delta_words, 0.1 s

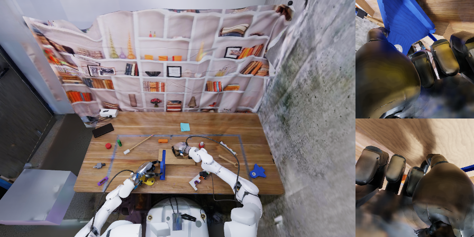R -6 1249 641, -55 82 -16, 27 0 -96, 0, tips 48 -163 230, 47 -168 229, 36 -146 143, 59 -145 137, 72 -151 119. L -94 1213 500, 86 51 1, -1 0 100, 46, tips -47 146 226, -48 207 224, -21 159 126, 2 160 127, 18 171 111. Camera 1289, 1 78 62, 100 -2 0

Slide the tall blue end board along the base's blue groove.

R left 1 down 7 tipaway 1 L right 0 tipaway 0 close 46t500499500i500499500
